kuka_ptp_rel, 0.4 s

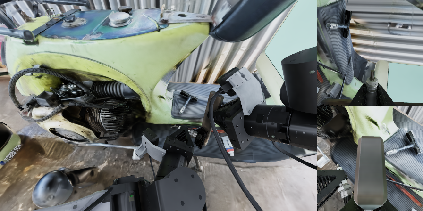R joints 39 64 74 -53 1 0, 243 -114 294, 58 44 -68, 62 -79 1, 11. L joints -75 89 50 21 -53 -106, 236 -52 219, 92 -35 -20, 19 -6 98, 11. Camera 70 16 553, 61 1 -79, 1 -100 0

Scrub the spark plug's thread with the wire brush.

R: PTP_REL {A1 0.18, A2 -0.61, A3 5.78, A4 -0.91, A5 0.25, A6 0.06}
R: GRIP(0.0)
L: PTP_REL {A1 0.21, A2 0.13, A3 0.06, A4 0.51, A5 0.09, A6 0.10}
L: GRIP(0.0)
